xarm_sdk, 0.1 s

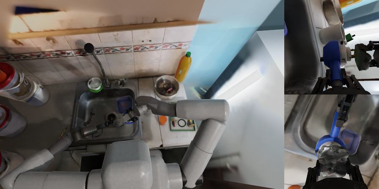R 346 26 328, 16 33 -93, 82 49 31, 52. L 337 121 270, 34 -90 -27, -14 -33 93, 24. Camera 42 -45 1238, 45 -2 -89, -8 -100 -2
right.set_servo_cartesian([345.8, 25.8, 328.3, 161.5, -10.8, 124.4])
right.set_gripper_position(616)
left.set_servo_cartesian([337.3, 121.4, 270.5, 106.3, -14.0, 16.3])
left.set_gripper_position(282)

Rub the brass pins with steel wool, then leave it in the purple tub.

right.set_servo_cartesian([350.2, 16.0, 325.4, 161.9, -11.1, 124.5])
right.set_gripper_position(140)
left.set_servo_cartesian([337.1, 121.3, 270.5, 106.3, -14.0, 16.3])
left.set_gripper_position(0)
